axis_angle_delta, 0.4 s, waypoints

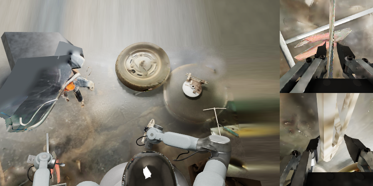R 390 -53 93, 31 6 -95, 37 91 18, 44. L 190 615 113, 6 27 -96, 98 -20 1, 20. Camera 70 24 1612, 37 -1 -93, -3 -100 0

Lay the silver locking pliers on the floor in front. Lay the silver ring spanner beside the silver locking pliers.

right position: -1.1 13.4 -2.1; rotation: -0.08 -0.31 0.95 21.0; gripper: 0.0
left position: 0.0 0.0 0.0; gripper: 0.0
